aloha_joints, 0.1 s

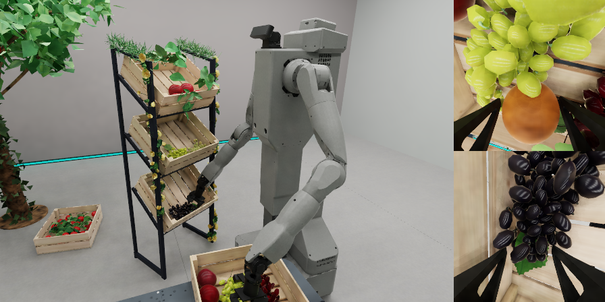R joints -5 -21 18 36 19 -14 11, 423 -436 432, 36 -15 -92, 59 -73 35, 71. L joints 5 38 -25 -51 -46 2 38, 430 549 532, 20 12 -97, -97 -11 -21, 89. Camera 750 1244 1466, -31 -89 -34, -95 33 0
[0.086, 0.661, -0.435, -0.888, -0.811, 0.028, 0.661, 0.99, -0.087, -0.367, 0.316, 0.622, 0.334, -0.249, 0.186, 0.79]

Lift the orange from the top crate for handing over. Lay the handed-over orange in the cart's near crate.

[0.086, 0.660, -0.436, -0.888, -0.811, 0.028, 0.661, 1.00, -0.083, -0.369, 0.315, 0.629, 0.332, -0.235, 0.186, 0.80]
